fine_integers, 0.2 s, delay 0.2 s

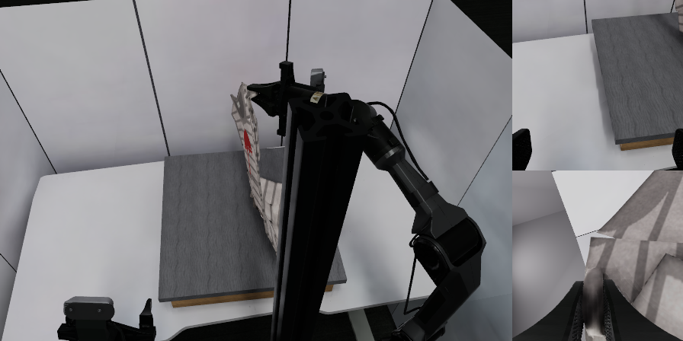R 408 -40 516, 68 71 -17, -30 6 -95, 12. L 111 269 285, 87 -16 -46, -19 -98 -2, 99. Camera -258 74 1049, 65 -11 -75, -17 -99 0
40848,-3958,51572,-15330,8553,-3694,1163,11129,26939,28542,26058,-2719,15797,9920

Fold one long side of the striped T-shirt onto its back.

39267,-321,47754,-16695,7795,-4153,0,11130,26934,28550,26054,-2718,15798,9920
